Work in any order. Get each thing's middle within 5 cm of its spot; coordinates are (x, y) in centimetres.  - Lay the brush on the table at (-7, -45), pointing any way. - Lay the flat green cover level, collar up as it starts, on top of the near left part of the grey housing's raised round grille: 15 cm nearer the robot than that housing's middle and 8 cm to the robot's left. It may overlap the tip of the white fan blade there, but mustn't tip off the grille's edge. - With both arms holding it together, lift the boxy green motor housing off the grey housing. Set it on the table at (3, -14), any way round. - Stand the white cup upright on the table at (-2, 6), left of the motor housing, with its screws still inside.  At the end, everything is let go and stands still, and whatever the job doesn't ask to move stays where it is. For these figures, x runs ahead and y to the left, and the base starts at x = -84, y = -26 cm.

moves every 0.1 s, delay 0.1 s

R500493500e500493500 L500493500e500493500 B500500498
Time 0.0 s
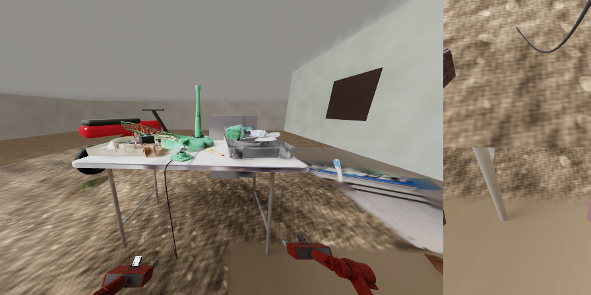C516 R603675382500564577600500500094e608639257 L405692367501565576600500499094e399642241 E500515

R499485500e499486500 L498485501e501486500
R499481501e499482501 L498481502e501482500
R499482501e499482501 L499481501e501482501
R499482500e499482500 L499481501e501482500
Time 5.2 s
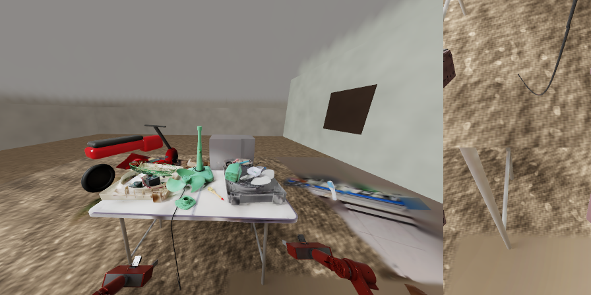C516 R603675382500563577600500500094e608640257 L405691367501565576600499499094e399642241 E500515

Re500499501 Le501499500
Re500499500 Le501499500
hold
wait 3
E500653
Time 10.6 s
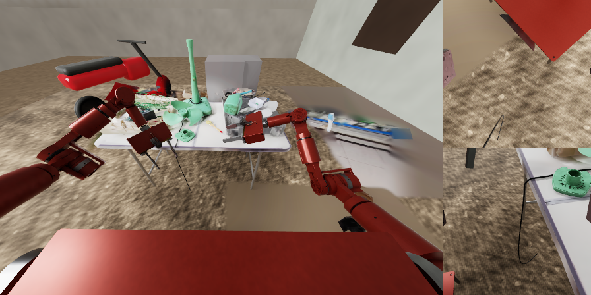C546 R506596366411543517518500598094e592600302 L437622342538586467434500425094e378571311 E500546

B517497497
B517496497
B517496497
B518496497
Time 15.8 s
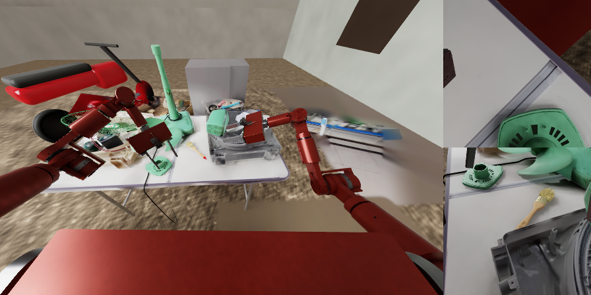C546 R506596366411543517518500598094e592600302 L437622342538586467434500425094e378571311 E500546

B518496497
B518496497
B517496497
B517496497
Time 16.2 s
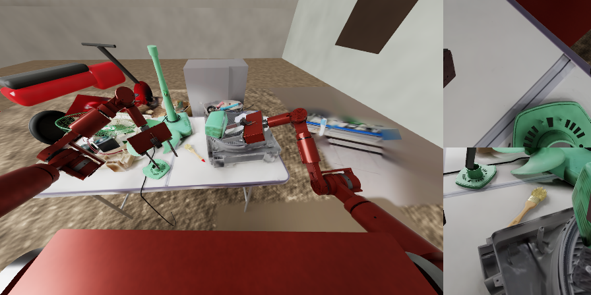C546 R506596366411543517518500598094e592600302 L437622342538586467434500425094e378571311 E500546

B517496497
B518496497
B518497497
B518497497
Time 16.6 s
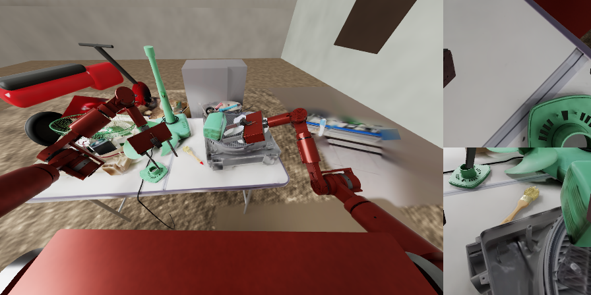C546 R506596366411543517518500598094e592600302 L437622342538586467434500425094e378571311 E500546

B518497497
B518496497
B518496497
B518496497
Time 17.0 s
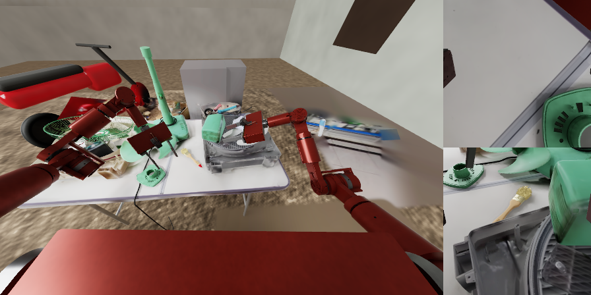C546 R506596366411543517518500598094e592600302 L437622342538586467434500425094e378571311 E500546

B518496496
B518496497
B518496497
B517496497
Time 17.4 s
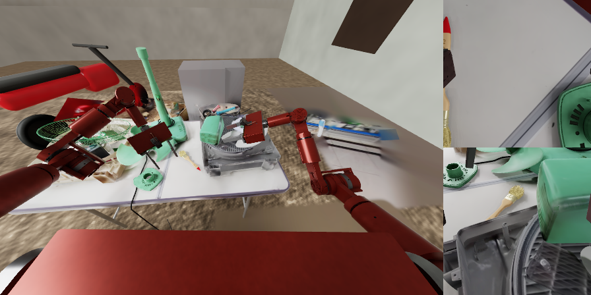C546 R506596366411543517518500598094e592600302 L437622342538586467434500425094e378571311 E500546

B517496497
B517497497
B518497497
B518497497
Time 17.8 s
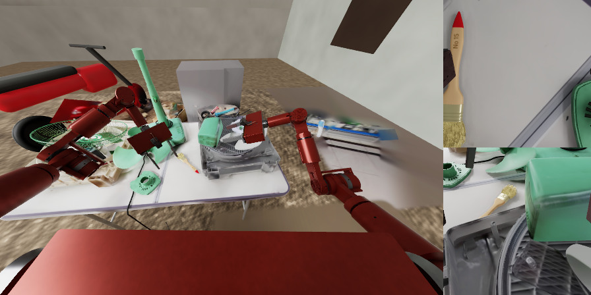C546 R506596366411543517518500598094e592600302 L437622342538586467434500425094e378571311 E500546

B518496497
B518496497
B518496497
B518496497
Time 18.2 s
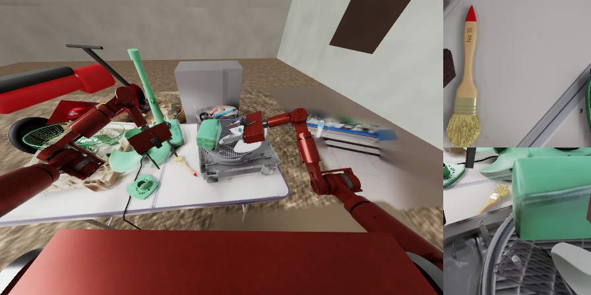C546 R506596366411543517518500598094e592600302 L437622342538586467434500425094e378571311 E500546

B518496497
B518496497
B518496497
B518497497
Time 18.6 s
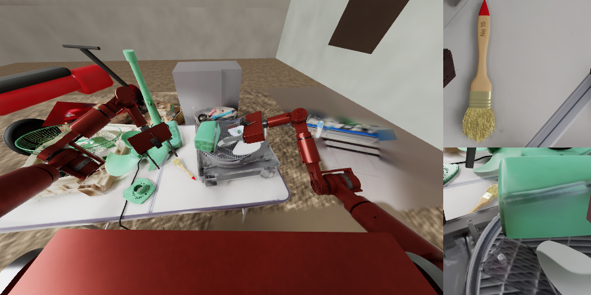C546 R506596366411543517518500598094e592600302 L437622342538586467434500425094e378571311 E500546

B518497497
B517497497
B517496497
B517496497
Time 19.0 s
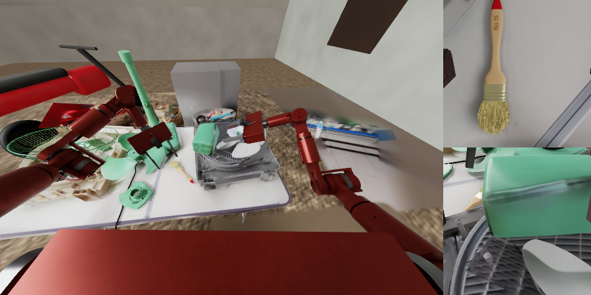C546 R506596366411543517518500598094e592600302 L437622342538586467434500425094e378571311 E500546

B518496497
B518496497
B513497498
B508498499
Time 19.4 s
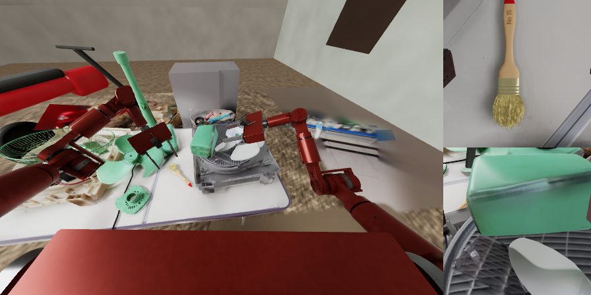C546 R506596366411543517518500598094e592600302 L437622342538586467434500425094e378571311 E500546

hold
hold
hold
hold
L501507502500500500466
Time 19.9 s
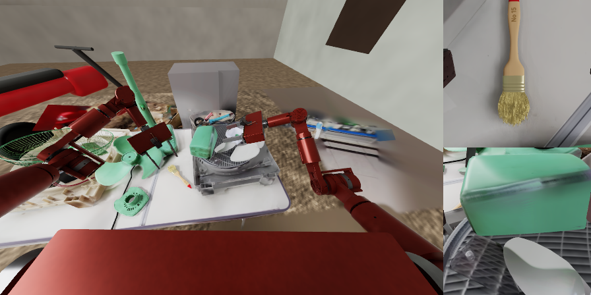C546 R506596366411543517518500598094e592600302 L437622342538586467434500425094e378572311 E500546

L502516503500501501466
L503527504500501501482
L503535506500501500495
L503535504e512521498
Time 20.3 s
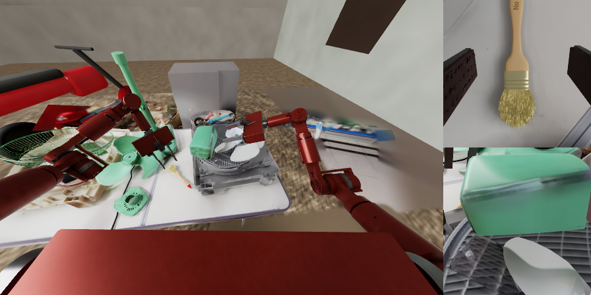C546 R506596366411543517518500598094e592600302 L437630344537587467433500426062e380575311 E500546

L503532501e511521496
L503527499
L502522498
L502515499
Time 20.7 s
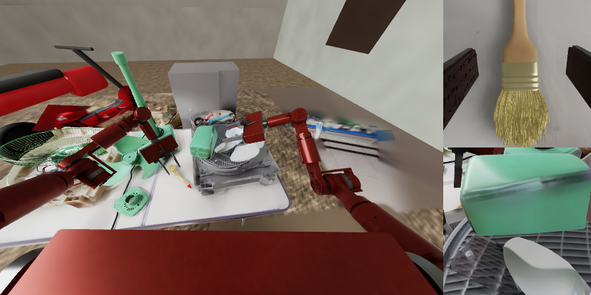C546 R506596366411543517518500598094e592600302 L438644345537587466433500426060e384582310 E500546

L501511499
L501505499500500500460
L500501500500500500460
L500499500500500500460
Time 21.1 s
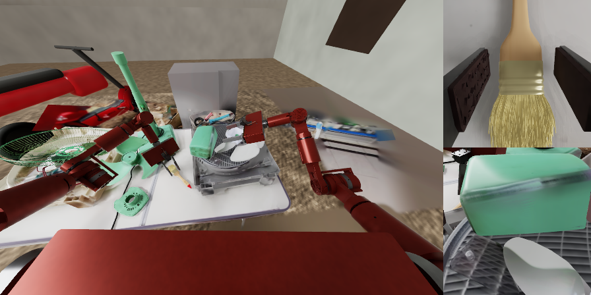C546 R506596366411543517518500598094e592600302 L439648344537587466433500426040e384584309 E500546

L500499500500500500466
L500500500500500500466
L500500500500500500466
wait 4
L498490498
L496480497500499499490
